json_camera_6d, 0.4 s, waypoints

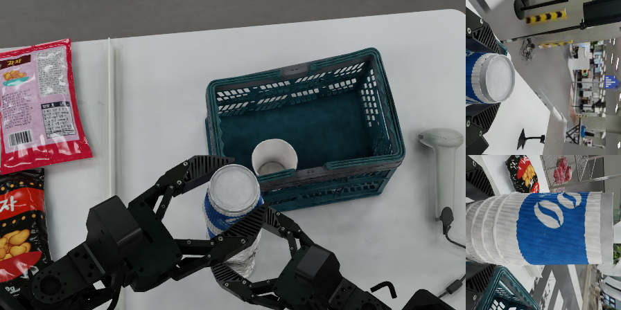R -11 120 1018, -76 -40 52, 59 -76 28, 78. L 16 37 804, 78 -44 44, 59 76 -28, 62. Camera 1170, 0 -35 -94
{"right": {"position": [-0.011, 0.120, 1.018], "rotation": [-0.280, -0.516, -0.810, 0.588, -0.759, 0.280], "gripper": 0.078}, "left": {"position": [0.016, 0.037, 0.804], "rotation": [0.211, -0.478, -0.853, 0.587, 0.759, -0.281], "gripper": 0.062}}

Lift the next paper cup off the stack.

{"right": {"position": [-0.011, 0.119, 1.017], "rotation": [-0.279, -0.516, -0.810, 0.588, -0.759, 0.280], "gripper": 0.091}, "left": {"position": [0.021, 0.021, 0.805], "rotation": [0.203, -0.481, -0.853, 0.589, 0.755, -0.286], "gripper": 0.060}}
